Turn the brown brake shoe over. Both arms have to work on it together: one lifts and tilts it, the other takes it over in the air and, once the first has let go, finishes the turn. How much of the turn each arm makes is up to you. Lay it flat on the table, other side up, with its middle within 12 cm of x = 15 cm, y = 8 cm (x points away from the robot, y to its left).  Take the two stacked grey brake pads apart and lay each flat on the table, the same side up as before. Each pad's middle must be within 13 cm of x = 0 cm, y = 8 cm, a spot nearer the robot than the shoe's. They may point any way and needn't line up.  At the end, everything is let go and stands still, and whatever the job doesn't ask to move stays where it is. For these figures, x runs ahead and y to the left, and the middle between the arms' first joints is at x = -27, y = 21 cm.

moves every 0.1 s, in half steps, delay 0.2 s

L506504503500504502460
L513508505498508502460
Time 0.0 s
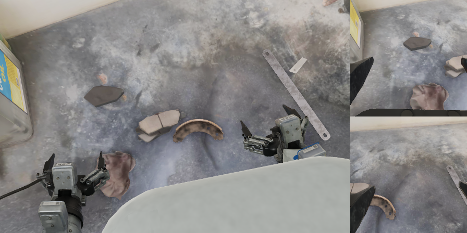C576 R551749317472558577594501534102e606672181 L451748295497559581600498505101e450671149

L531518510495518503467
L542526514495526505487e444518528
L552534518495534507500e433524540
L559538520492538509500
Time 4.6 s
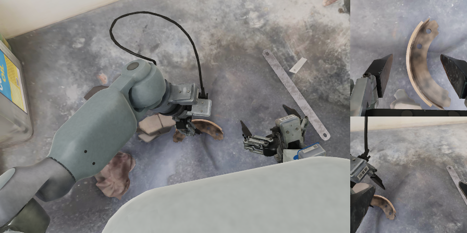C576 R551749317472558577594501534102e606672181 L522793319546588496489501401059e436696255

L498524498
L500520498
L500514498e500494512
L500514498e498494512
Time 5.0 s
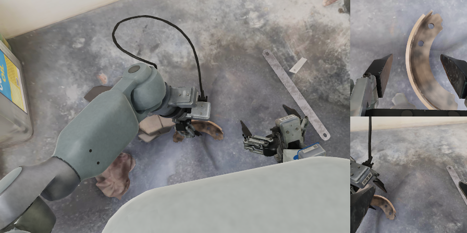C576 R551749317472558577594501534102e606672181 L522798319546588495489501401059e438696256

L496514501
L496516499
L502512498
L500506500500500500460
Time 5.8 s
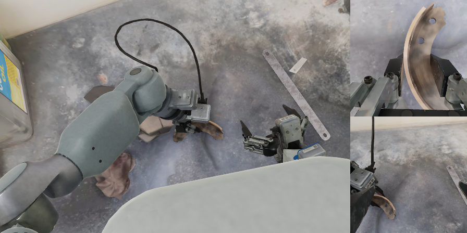C576 R551749317472558577594501534102e606672181 L522802318546589495488501401030e440696257

L500500500500500500470
hold
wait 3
R500500500500500502460 L500490498
R498500500499498504460 L500482500
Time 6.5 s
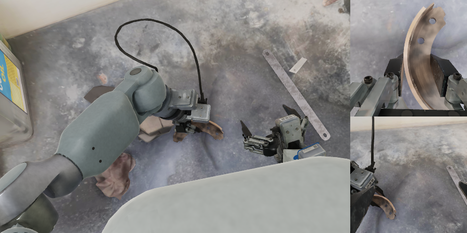C576 R551749317472558577594501534102e606672181 L522802318546589495488501401031e439696257

R498500502496496509466 L504458501
R498502502493496513486 L506440503499500496490
R497502504493494517500 L508428510497494485490
R495502505492492523500e528502522 L508430512496490481490
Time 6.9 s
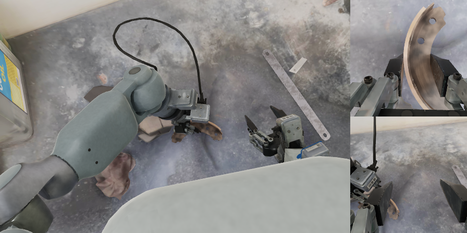C576 R550748317467557575593507536060e608672182 L522798317546589494489500401031e437695256

R499504506492492523500e530504526 L504444511495488475490
R497504506492492523500 L507454507492486468490
R495502505489492524500 L502462509490482468490
R497504506489492524500 L498466510488482467490
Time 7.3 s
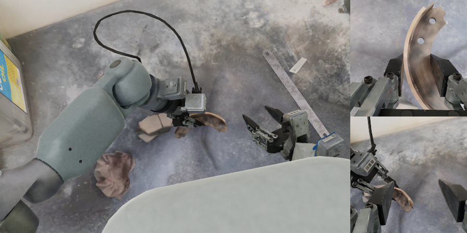C576 R547749317452555569588526540058e612672185 L524785319560580495495497400031e431695253

R497504507491492525500 L500464508488482465490e490504480
R497506506491492525500 L498466510488482467490
R497506506489492524500 L496468509490482468490
R497506506489492524500 L500466508490482468490
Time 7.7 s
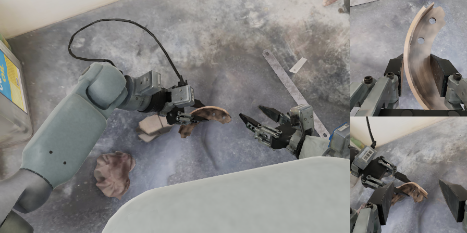C576 R544748317438549561578546543058e615675191 L525777321578562497506488401031e429696248

R497504507491492525500 L498466508488482467490
R497506506489492524500 L500464510488484467490
R495508505489492524500 L500466510490484468490
R491506504489492524500 L502464509490482466490
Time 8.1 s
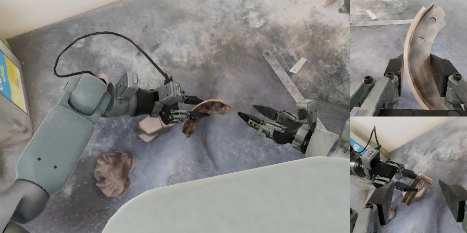C576 R542748318425540553564563544058e618678197 L525769322591542504514478403031e430698244

R491508502489490526500 L500466508488482465490
R491506502489490526500 L500466508488482467490
R495510505489492524500 L500466510488482467490
R491506504489492524500 L502464509490482466490
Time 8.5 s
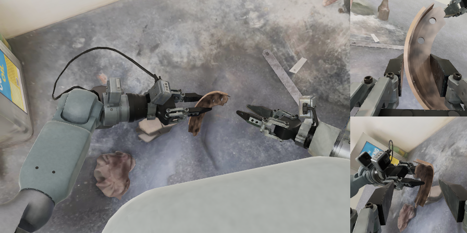C576 R540748318415527545547577542058e618682205 L525761324597519513519467408031e434701240

R491508504489492526500 L502466509490482466490e518506493
R491506504489492526500 L500466508488484465490e513506494
R493508505487492524500e500518555 L502470502490486469490
R491506504489492526500e499518559 L503466505490484468490
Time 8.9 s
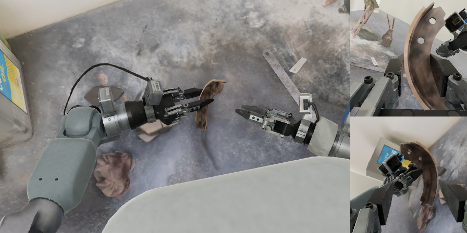C576 R537748318408513538528588539058e618687214 L526753326597495525521454413031e439703237

R496508501493494513500 L502480502494490480490
R496510501494494511500 L501484504495492483490
R496502501493494515500 L496474509494490478490e506502501
R495506505493496513500 L501476504494490478490e502500498
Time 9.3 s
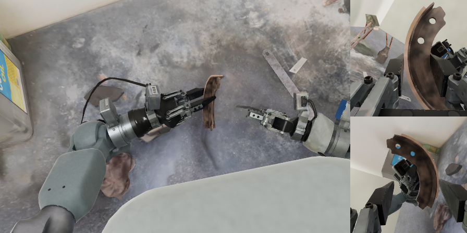C576 R536748318405501532513593534058e617690223 L526748327592480534519446418031e444705235

R495504503497498507500e507500528 L505494495496496491490
R496504501497498506500e513496527 L502492498498496491490
R496506497497496506500 L502482502496494487490
R496504499496496509500 L503480505497494485490
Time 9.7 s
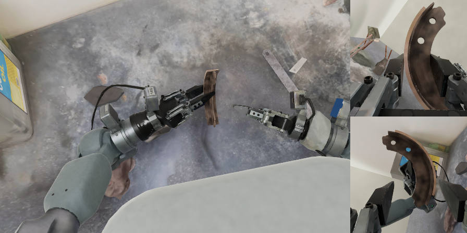C576 R535748319405494530504595531058e616692229 L526745328587471541517440422031e445705235

R498502502497498507500 L502484502496494487490e499500504
R498504502497498506500e506498522 L501486504498494489490e493498507
R498502500497498506500e510494524 L505492497499498494490
R498504500 L502490498
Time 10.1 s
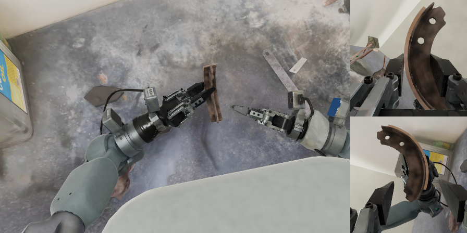C576 R534748319405490529498596529058e616693233 L525742329581465546515436424031e447705234

L502494500
L500494500
L500494502
L500494502
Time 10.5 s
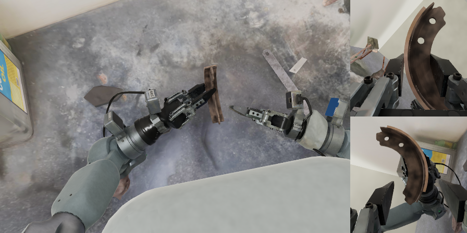C576 R534748319405488528497596528058e617692235 L526741329581464547515436425031e446705234

L500494502
L500494502
L500494502
L500494502
L500496502
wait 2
R489500502
R480500506
R470498508500500502500
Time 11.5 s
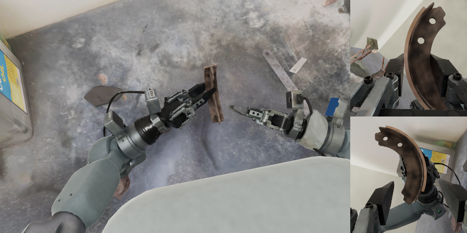C576 R534749319405489528497596528058e617692235 L526741329580463547515436425031e446705234

R466496508
R468496508e497504518
R474494507502500502500e501500518
R479496502
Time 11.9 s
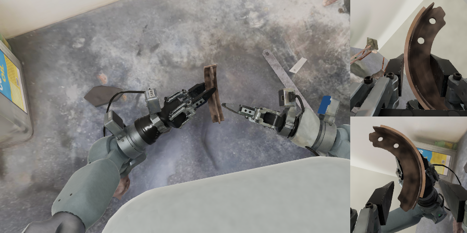C576 R529749321405488528496596528058e615694236 L526741329580463547515436425031e446705234

R485498501
R485498503
R483496503
R481494503
